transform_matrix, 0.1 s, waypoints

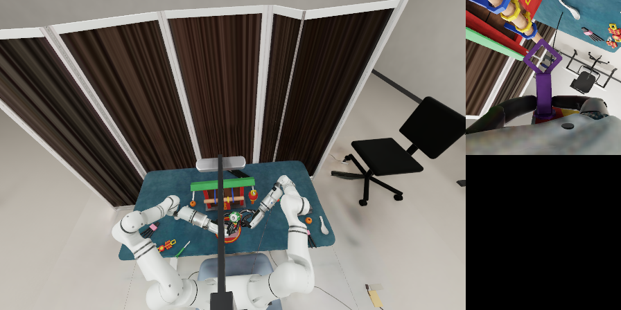R 325 -49 323, 47 86 -21, -81 33 -49, 15, tips 3 106 104, -9 120 135, -14 82 80, -29 82 69, -48 84 66. L 277 -23 408, 66 -70 -27, -75 -62 -23, 47, tips -3 91 118, 13 130 139, 14 82 76, 29 81 63, 47 85 58. Camera -106 -20 1255, 69 -2 -73, -7 -100 -4
right matrix: 0.345 -0.811 0.472 0.325 -0.402 0.326 0.855 -0.049 -0.848 -0.485 -0.214 0.323; gripper: 0.015; thumb: 0.003 0.106 0.104; index: -0.009 0.120 0.135; middle: -0.014 0.082 0.080; ring: -0.029 0.082 0.069; little: -0.048 0.084 0.066
left matrix: 0.006 -0.752 0.659 0.277 -0.354 -0.618 -0.702 -0.023 0.935 -0.229 -0.270 0.408; gripper: 0.047; thumb: -0.003 0.091 0.118; index: 0.013 0.130 0.139; middle: 0.014 0.082 0.076; ring: 0.029 0.081 0.063; little: 0.047 0.085 0.058

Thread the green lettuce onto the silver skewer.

right matrix: 0.344 -0.811 0.472 0.325 -0.403 0.327 0.855 -0.049 -0.848 -0.485 -0.215 0.323; gripper: 0.000; thumb: 0.002 0.106 0.106; index: -0.009 0.119 0.135
left matrix: 0.006 -0.752 0.660 0.282 -0.348 -0.620 -0.703 -0.025 0.937 -0.226 -0.265 0.399; gripper: 0.000; thumb: -0.003 0.091 0.119
